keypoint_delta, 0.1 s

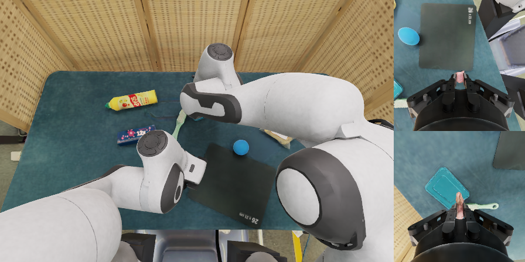R 12 766 431, -17 98 7, -34 1 -94, 14. L -19 754 126, 22 97 -7, -35 2 -94, 16. Camera 865, 1 93 37, 100 -1 0

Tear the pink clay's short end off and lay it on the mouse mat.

R524536535496502481507501508 L566543486499500516487501487
